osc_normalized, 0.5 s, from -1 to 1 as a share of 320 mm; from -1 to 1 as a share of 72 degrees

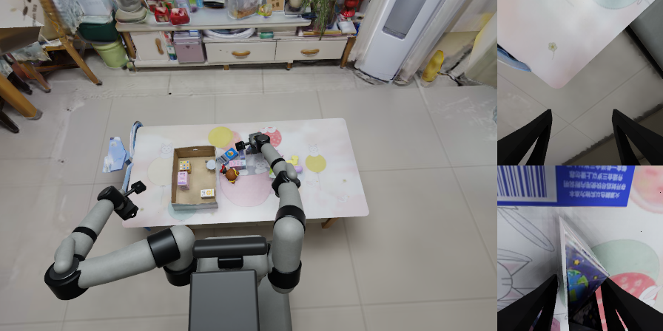R 612 -115 27, 21 3 -98, 96 19 21, 42. L 249 431 198, 1 1 -100, -71 -70 -1, 59. Camera -135 -43 1296, 46 -2 -89, -5 -100 -1

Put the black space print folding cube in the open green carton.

[0.002, -0.006, -0.001, 0.002, 0.001, -0.006, 0.47, 0.000, 0.000, 0.000, 0.000, 0.000, 0.000, -0.33]
